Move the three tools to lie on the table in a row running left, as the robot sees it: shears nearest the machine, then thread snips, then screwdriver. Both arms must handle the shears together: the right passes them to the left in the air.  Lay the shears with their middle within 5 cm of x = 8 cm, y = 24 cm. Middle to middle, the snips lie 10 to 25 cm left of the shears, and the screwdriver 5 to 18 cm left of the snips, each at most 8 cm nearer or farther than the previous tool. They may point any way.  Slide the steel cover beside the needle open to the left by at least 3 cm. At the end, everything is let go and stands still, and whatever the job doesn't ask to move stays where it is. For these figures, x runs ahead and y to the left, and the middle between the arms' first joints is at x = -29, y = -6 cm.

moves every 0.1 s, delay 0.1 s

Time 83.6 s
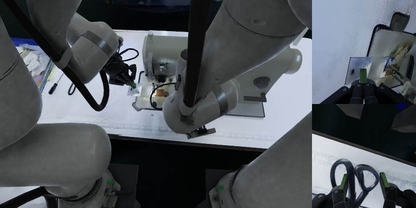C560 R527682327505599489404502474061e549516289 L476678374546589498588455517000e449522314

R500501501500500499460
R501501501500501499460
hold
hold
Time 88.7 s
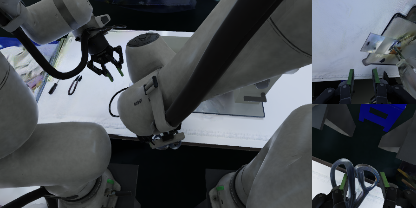C560 R501661307510596474406501466061e559513271 L462659371536588469590475535039e445518305

R465508524498493505490 L476490498485498507506
R462510527499494505490 L474489498485498508504
R460511530500494504490 L473488498484498508500
R464510527500494504490 L475490498485498508500
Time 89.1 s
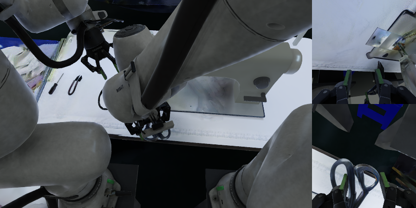C560 R493661314509596475408498460061e552514277 L458655370534585460590483539050e445518306

R462511529501494504490 L473488499485498509500
R461512532502493503490 L472488499484498510500
R465511528502494503490 L473489499486498509500
R463512530503493502490 L477494500489499508500
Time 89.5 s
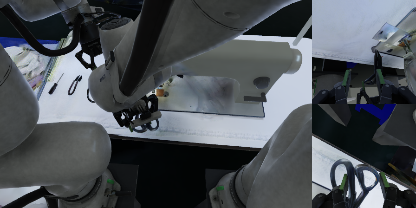C560 R485662321508597476410496457061e546515282 L455651369531583453590490542051e444519308

R461512532504493502490 L481498500492499506500
R465512529503493502490 L484500499493500505500
R462512530504493502490 L485501499494500505500
R461513531504493501490 L485500499494500505500
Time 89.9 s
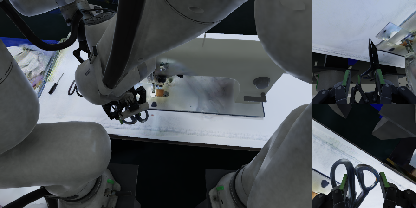C560 R475663330508598480413497451061e538518287 L453649369529581449590494543051e444520310

R464512527504493501490 L485500499495500505500
R465512525504494501490 L488500500496500504500
R468512522504495501490 L493501500497500503500
R470511520504495500490e482515521 L497501500
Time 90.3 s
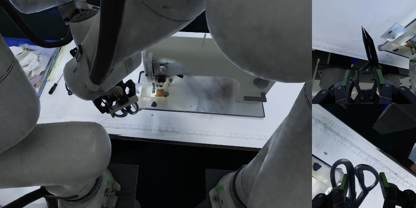C560 R467664337509599485416499446061e532521291 L450649369527580446590499543051e443520311

R473510517503496500490e485514521
R477510513502497501490
R480509511
R482508509500499501490
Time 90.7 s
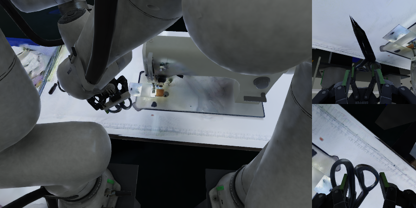C560 R461665342510599490418502443061e529524294 L449650369526580445590501543051e443521313

R483508507500499501490
R483508505500498501490
R484508504e497509518
R484507504500499501490e498509519
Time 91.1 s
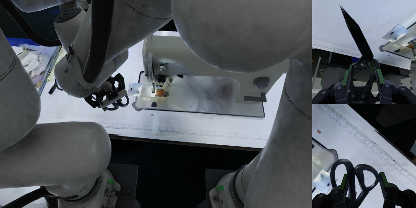C560 R459665344510599492419503441061e528525296 L449650369525580445590501543051e443521313

R487507503
R490506502
R492506500
R492506498
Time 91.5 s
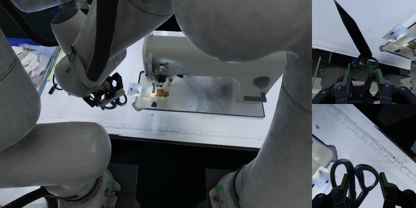C560 R457666346510599493419504441061e528526299 L449650369525580445590501543051e443521313

R492505497
R492505497
R493505498
R495504500
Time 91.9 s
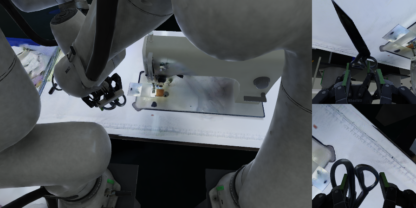C560 R456666345510599492419503441061e528527300 L449650369525580445590501543051e443521313

R497503500
R499501501
hold
hold
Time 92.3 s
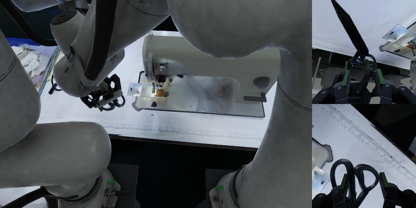C560 R455667345509599491419502441061e527528301 L449649369525580445590501543051e443521312

hold
hold
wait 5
L502514496
L504526493501501499500
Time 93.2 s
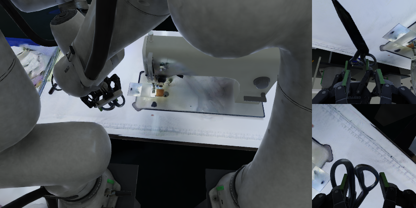C560 R455667345509599491419502441061e527528301 L449650369525580445590501543051e443521312

L504527494
L505531494501502499500
L505530496501503499500
L505530498501503498500
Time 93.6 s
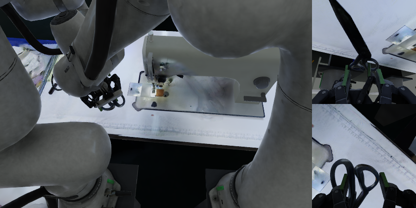C560 R455667345509599491419502441061e527528301 L450655365524580445590502543051e444521313

L505527499501503498500
L504524499501502498500
L505520500501501498500
L505518500502501498500
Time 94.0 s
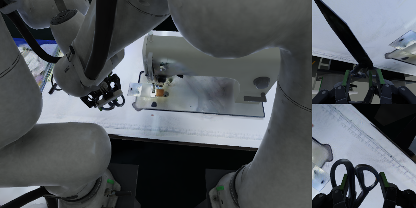C560 R455667345509599491419502441061e527528301 L450661363523579444591503541051e444523316

L506516500502501497500
L506515500502501497500
L506513501502501497500
L507512502502501497500
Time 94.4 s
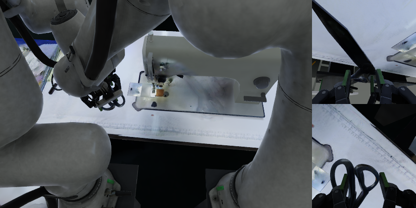C560 R455667345509599491419502441061e527527301 L450664362523580444591503541051e444523317

L507512502502501497500
L507510503501501497500
L507509504501500497500
L506508505501500497500
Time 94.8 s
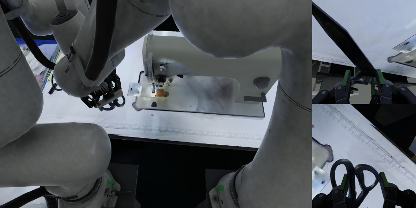C560 R455667345509599491419502441061e527527301 L451665361522580444591503541051e444523317

L506508505502500497500
L506507506502500497500
L506507506502500497500
L506506504501500497500
L504505503
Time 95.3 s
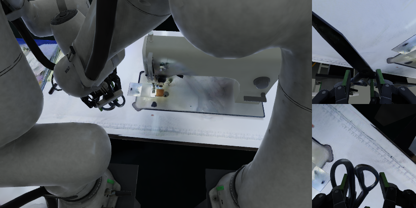C560 R455667345509599491419502441061e527527301 L451666361523580444592502540051e444524318

L502503503
L500501503
L499499503
L499498503
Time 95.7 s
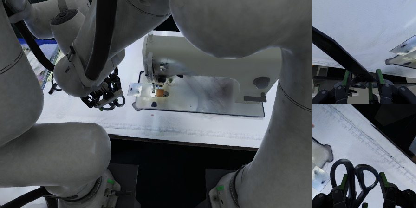C560 R455667345509599491419502441061e527527301 L452668362524580445592500540051e444524319

L500498502
hold
hold
hold
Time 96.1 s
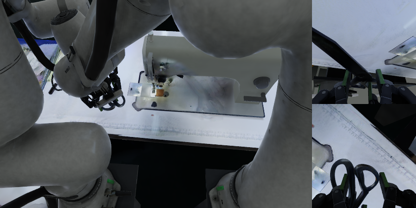C560 R455667345509599491419502441061e527527301 L452668362525580445591500540051e444524319

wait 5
L500499499499500500460
L500499499499500500460
L500499499500500500460
L500500500500500500462
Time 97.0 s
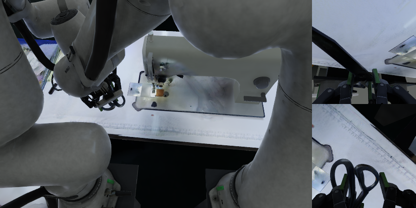C560 R455667345509599491419502441061e527527301 L452667362525580445592500540038e444525319

L500500500500500500465
L500500500500500500465
L500500500500500500465
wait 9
R499500499500500500514
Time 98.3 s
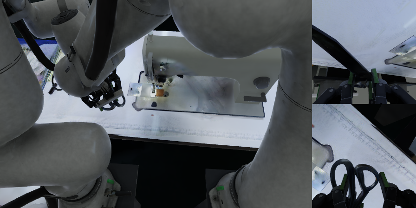C560 R455667345509599491419502441061e527527301 L452668362525580445591500540035e444525319

R499500499500500500512
R499500499500500500512
R500501499500500500507
R503504500
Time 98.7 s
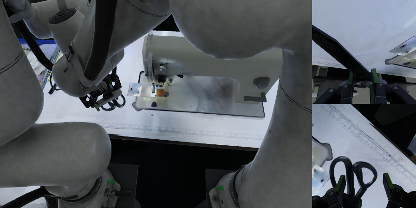C560 R454666345509599492420502441073e527527300 L452668362525579445591500540035e444525319

R505505500 L500498501
R505505500 L500498501
R504505500 L500498500
R504505501 L500498500
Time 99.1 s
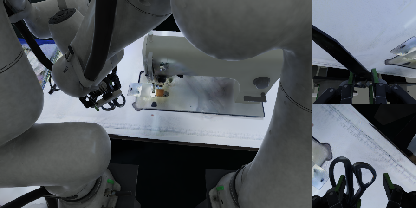C560 R454666345509599492420502440073e527527300 L452668362525579445591500540035e444525320

R502504501 L500498499
R501503501 L500498499
R499491501503500504500 L500498499
R498479501506500508500 L500498499
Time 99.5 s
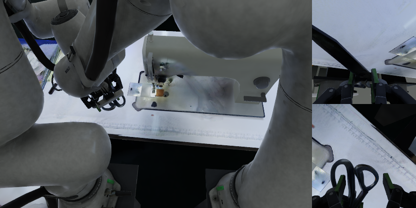C560 R455667345509599491419502441073e527527300 L452668362525580445591500540035e444525320

R505471494507500509500 L500498499
R515465485507500509500
R516470484505499506500
R514478487504498504500
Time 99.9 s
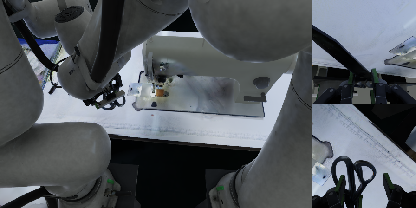C560 R455662345502600497419499442073e531524296 L452668363525580445591499540035e444525319

R509486492502498502500 L500500498
R505492495 L500500498
R502495497 L500500498
R501496498 L500500498
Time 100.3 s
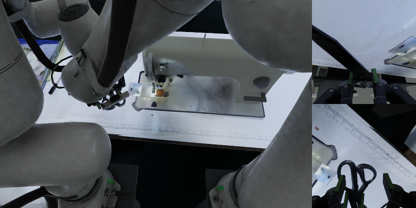C560 R458659343500600499419499442073e535521292 L452667363525580445592499540035e444525319

R501496498
R501496498
R501497499
R500498499
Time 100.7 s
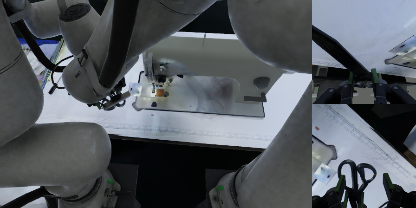C560 R458658342499600499419499441073e536520291 L452668362525580445592500540035e444525319

hold
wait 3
R507497499 L495503504500505501490
R515494498 L491506509500509501490
R521491497 L484509517500517501490
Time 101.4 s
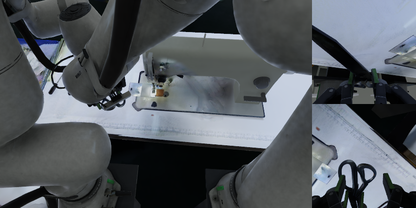C560 R459657342499600499420499441073e537520290 L452667362524580445592499539035e444525319

R523489497 L477511524500523502490
R517491497 L477518524499523502490
R511493497 L480524521498519501490
R506496497 L484526516497515501490
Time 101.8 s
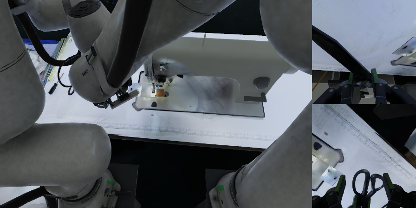C560 R464655342499600499419498441073e540518288 L448669366514581443597499523035e445527322

R503498498 L486526513497512501490
R501499499 L488521511498509501490
L490518510499507501490
L492517509499506502490
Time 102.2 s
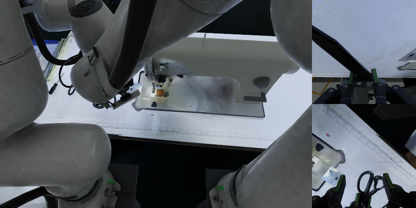C560 R465655341499600499419499441073e541517287 L446674368510580441599498514035e445530328

L492517509499505502490
L492517508500505502490
L493517508500504502490
L493518508500504502490
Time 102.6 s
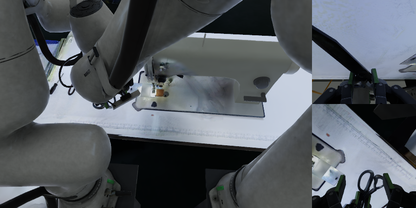C560 R465655341499600499420499441073e541517287 L446676368509579440599499513035e445532330

L493516508501504502490
L493514509501504502490
L493512508501504502490
L493511508501504502490
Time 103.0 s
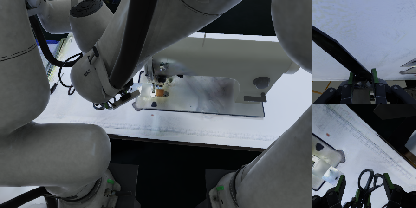C560 R465655341499600499420499441073e541517286 L446677368509579439599499513035e445533331

L493511508501504502490
L493511508501504501490
L495510507501503501490
L497508505
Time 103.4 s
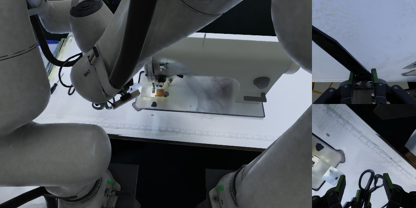C560 R465655341499600499420499441073e541517286 L445678370507580440599500511035e445534332

L499504503
hold
hold
L501498499
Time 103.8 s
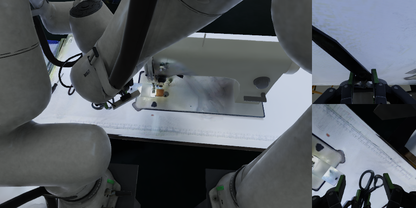C560 R465655341499600499420499441073e541517286 L444680371505580440600500509035e445535333

L501498499
L501498498
L500498498
L500498498
L500498498
L500498498
L500498498
L500498498
L500498498
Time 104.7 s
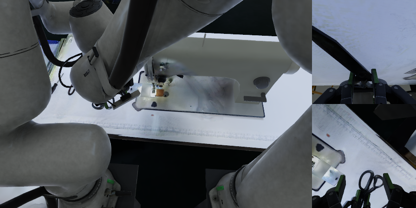C560 R465655341499600499420499441073e541517286 L444680371506580440600500509035e445535333

L500498498
L500499498
L500499498
hold
hold
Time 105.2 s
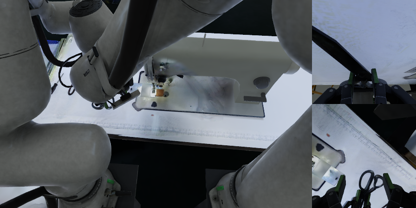C560 R465654341499600499420499441073e541517286 L444680371506580440600500509035e445535333

hold
hold
hold
L500501500500500500517
L500501500500500500517
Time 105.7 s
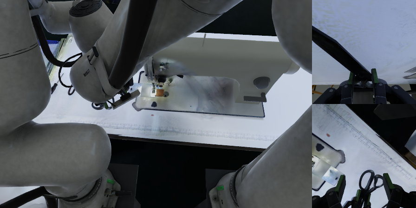C560 R465654341499600499420499441073e541517286 L444680370506580440600500509035e445535333

L500501500500500500517
L500501500500500500510
hold
L500503499
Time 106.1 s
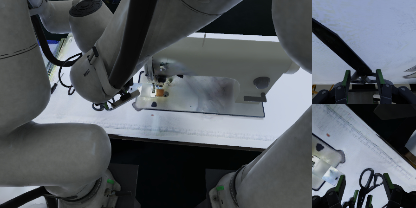C560 R465654341499600499420499441073e541517286 L444679371506580440600500509052e445534332

L500502500
L500502500
L500502501
L500502501
L500502501
L500502501
L499493508
L499485514
L498467523
